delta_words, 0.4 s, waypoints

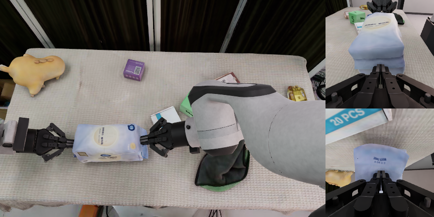R -48 757 186, -88 46 -4, 2 -5 -100, 1. L -287 782 178, 90 43 2, 4 -4 -100, 1. Camera 843, 1 93 36, 100 -1 0

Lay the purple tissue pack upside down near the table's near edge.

R left 20 up 25 tipnear 17 tipleft 2 close 1 L up 30 near 5 tipnear 18 cw 1 tipright 3 close 1
